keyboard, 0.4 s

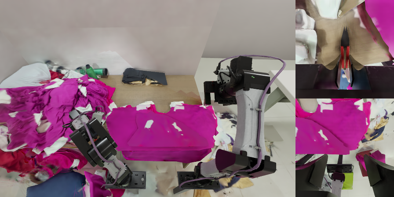R 314 507 381, 1 87 50, 100 0 -1, 87. L -321 793 342, 9 93 35, 97 0 -26, 16. Camera 822, 0 78 63, 100 1 0

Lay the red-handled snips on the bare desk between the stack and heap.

L> f1 x16
